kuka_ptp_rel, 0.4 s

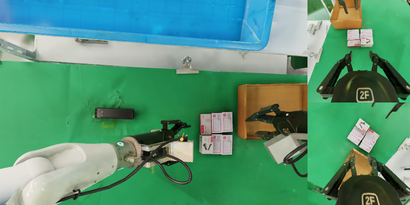R joints 118 -52 -109 25 -60 -88 -49, 382 -358 103, -11 21 -97, 84 54 2, 45. L joints -94 72 97 -71 69 34 -28, 349 -168 55, -1 -73 -68, -100 1 0, 64. Camera 467 -11 679, -1 -9 -100, -2 -100 9

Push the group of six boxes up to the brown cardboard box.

R: PTP_REL {A1 0.21, A2 0.71, A3 -1.00, A4 7.51, A5 -0.50, A6 5.81, A7 14.04}
R: GRIP(16.6)
L: PTP_REL {A1 -6.64, A2 -7.57, A3 1.20, A4 -7.66, A5 -0.67, A6 4.73, A7 -3.28}
L: GRIP(64.5)
